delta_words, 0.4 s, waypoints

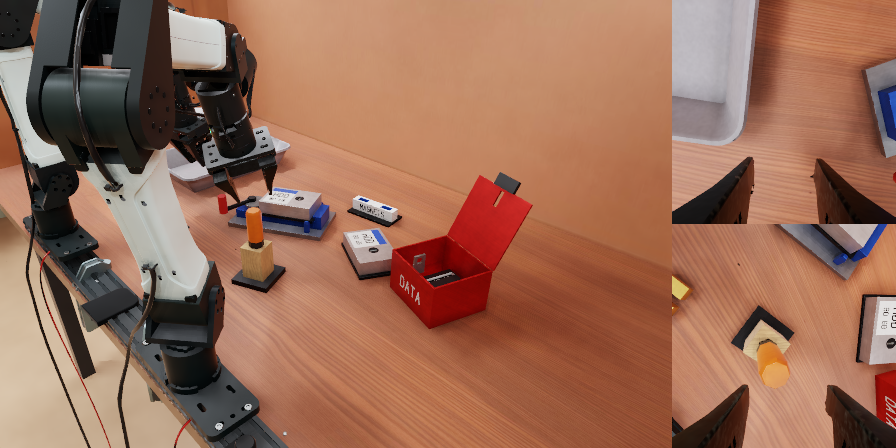R -134 346 714, 13 95 28, 95 -21 24, 49. L -301 411 1008, 15 98 14, 79 -4 -62, 34. Camera 521, 0 50 87, 100 0 0

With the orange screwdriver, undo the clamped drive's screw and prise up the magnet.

R left 2 down 4 away 8 tipnear 5 ccw 12 tipleft 2 close 1 L right 0 close 1
